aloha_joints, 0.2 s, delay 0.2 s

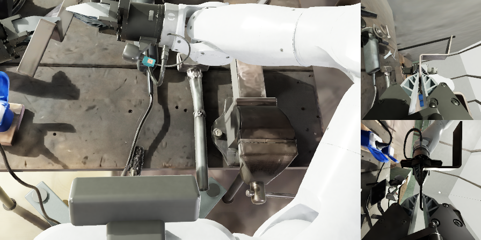R joints 24 -64 -55 -95 -8 -15 -55, 438 98 274, 12 99 8, -22 -5 97, 5. L joints 3 -8 19 -108 -144 30 -36, 412 126 270, 39 -92 4, -22 -5 98, 5. Camera -8 7 847, 39 -13 -91, -5 -99 12
[0.056, -0.141, 0.332, -1.887, -2.506, 0.519, -0.628, 0.05, 0.411, -1.110, -0.961, -1.656, -0.147, -0.261, -0.967, 0.06]

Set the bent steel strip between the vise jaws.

[0.057, -0.142, 0.329, -1.887, -2.495, 0.513, -0.631, 0.00, 0.412, -1.110, -0.963, -1.656, -0.147, -0.260, -0.970, 0.39]
